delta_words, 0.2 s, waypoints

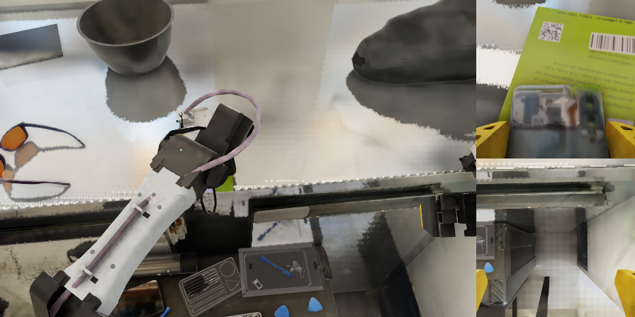R 361 542 286, -3 87 50, 100 0 6, 94. L -78 612 446, -19 73 65, 96 1 27, 67. Camera 865, 0 81 59, 100 0 0

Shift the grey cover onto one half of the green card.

R right 0 L right 1 down 3 near 6 close 2
